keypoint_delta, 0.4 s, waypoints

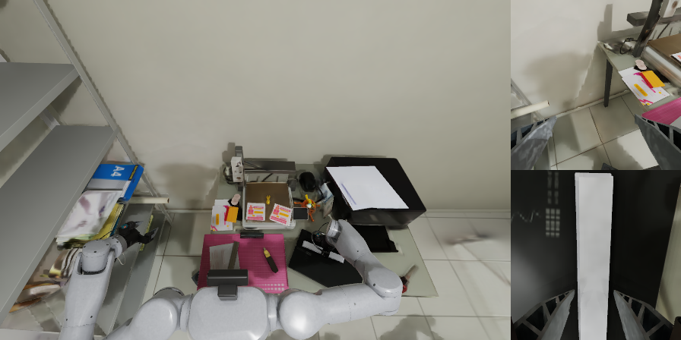R 398 1176 398, 0 100 0, 40 0 92, 40. L -461 951 420, 28 61 74, 93 0 -36, 83. Camera 1219, 2 78 63, 100 -2 0

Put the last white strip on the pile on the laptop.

R500488500499499495502499504
